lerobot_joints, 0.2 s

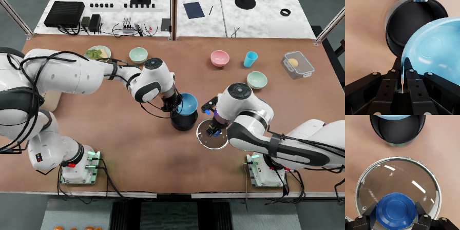R joints 39 -42 34 -158 26 119 13, 93 -200 238, 0 0 -100, 64 -77 0, 63. L joints -65 4 -1 -131 -15 147 -93, 221 -8 208, -5 -26 -96, 61 -77 18, 6. Camera -218 9 1054, 43 0 -90, 2 -100 1
{"right_j1.pos": 38.6, "right_j2.pos": -41.8, "right_j3.pos": 34.4, "right_j4.pos": -157.9, "right_j5.pos": 25.7, "right_j6.pos": 119.2, "right_j7.pos": 13.4, "right_grip.pos": 71, "left_j1.pos": -65.2, "left_j2.pos": 3.9, "left_j3.pos": -1.1, "left_j4.pos": -131.0, "left_j5.pos": -15.2, "left_j6.pos": 146.6, "left_j7.pos": -92.6, "left_grip.pos": 7}

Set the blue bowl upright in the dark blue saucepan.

{"right_j1.pos": 38.6, "right_j2.pos": -41.8, "right_j3.pos": 34.4, "right_j4.pos": -157.9, "right_j5.pos": 25.7, "right_j6.pos": 119.2, "right_j7.pos": 13.4, "right_grip.pos": 25, "left_j1.pos": -65.5, "left_j2.pos": 6.5, "left_j3.pos": -1.0, "left_j4.pos": -128.8, "left_j5.pos": -15.4, "left_j6.pos": 146.8, "left_j7.pos": -93.8, "left_grip.pos": 0}
